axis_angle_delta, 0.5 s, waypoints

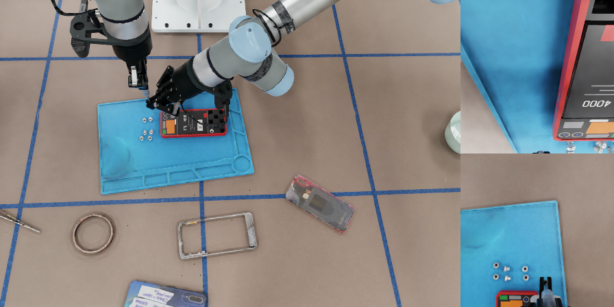R 362 -132 120, 0 -1 -100, -100 0 0, 15. L 362 -122 31, 0 -72 -70, 100 0 0, 8. Camera 847 -4 805, -41 7 -91, 6 100 5

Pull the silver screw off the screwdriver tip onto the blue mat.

right position: 0.1 0.0 1.8; rotation: 0.00 0.00 -1.00 11.2; gripper: 0.0
left position: 0.0 -0.2 -1.0; rotation: -0.78 -0.54 0.31 0.1; gripper: 0.0
